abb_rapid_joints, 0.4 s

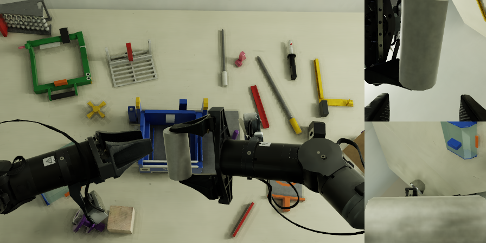R joints 29 73 -43 79 45 30, 218 -21 249, 21 88 -42, -72 -15 -68, 90. L joints -20 70 -27 69 -55 81, 227 53 271, 39 -91 -11, 55 33 -77, 57. Camera 3 2 849, 42 -3 -91, 0 -100 4
T_ROB_R: MoveAbsJ [28.8,73.2,-42.8,79.4,44.6,29.8], vmax, fine, tool0;
T_ROB_R: g_MoveTo 89.9;
T_ROB_L: MoveAbsJ [-19.5,69.9,-27.5,68.6,-55.5,81.1], vmax, fine, tool0;
T_ROB_L: g_MoveTo 57.1;

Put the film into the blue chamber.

T_ROB_R: g_MoveTo 49.1;
T_ROB_L: MoveAbsJ [-21.4,72.8,-29.6,71.1,-57.0,84.9], vmax, fine, tool0;
T_ROB_L: g_MoveTo 56.9;
